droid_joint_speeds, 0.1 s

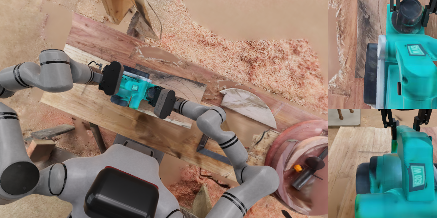R joints 50 90 -134 -84 -85 -51 130, 295 40 125, -4 67 -74, 100 4 -2, 41. L joints -44 -73 108 107 100 101 -155, 286 206 183, 2 -9 -100, -99 -12 -1, 35. Camera 322 -4 920, -8 -4 -100, 39 -92 0

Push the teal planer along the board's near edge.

[-0.08, -0.08, 0.04, 0.00, 0.08, -0.05, -0.14, 1.00, -0.11, -0.08, 0.05, -0.02, 0.03, 0.02, -0.10, 0.49]
